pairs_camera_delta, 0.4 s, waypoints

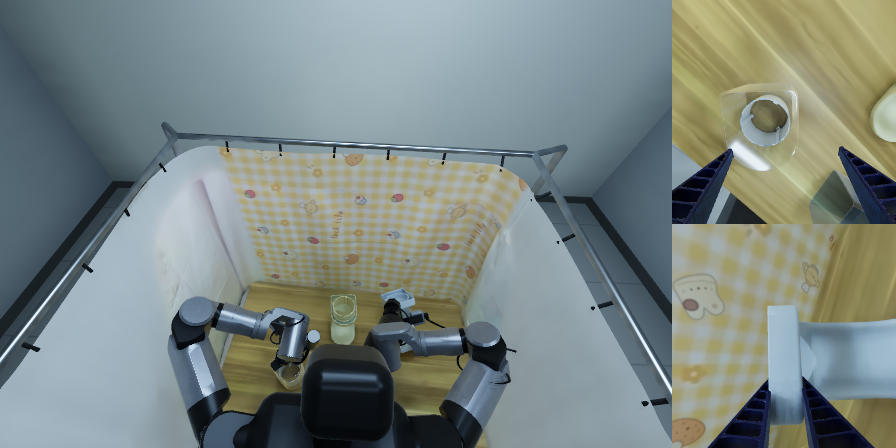R 231 311 1135, 37 -18 91, 23 97 10, 27. L -150 461 1063, -15 51 84, 76 -49 43, 103. Camera 1278, 1 -66 -75

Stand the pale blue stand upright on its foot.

R: position x=+0 y=-5 z=-6 rotation rx=+13.9 ry=-2.4 rz=+4.0 grip=-20 | L: position x=-8 y=+34 z=-16 rotation rx=+1.5 ry=-2.0 rz=-0.1 grip=+1
